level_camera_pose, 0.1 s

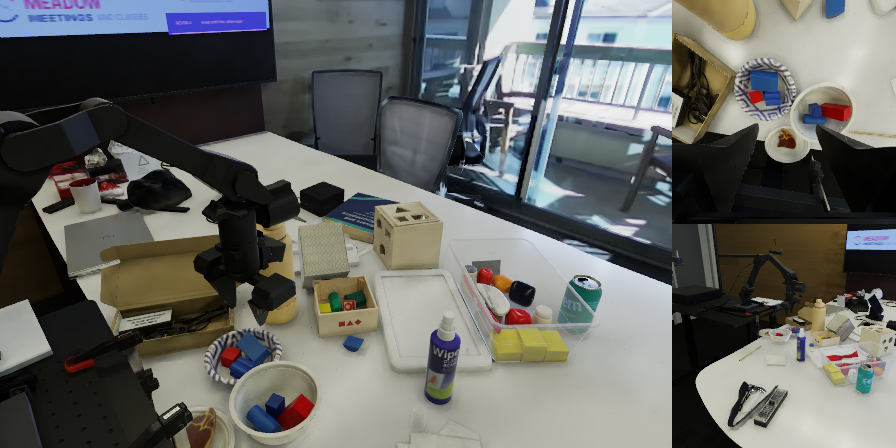R -158 458 560, -2 100 -1, 80 1 -60, 68. Camera 638, 0 46 89, 100 1 0
R460614390498600499580501440068

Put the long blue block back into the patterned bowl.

R460613389497600498580501440069
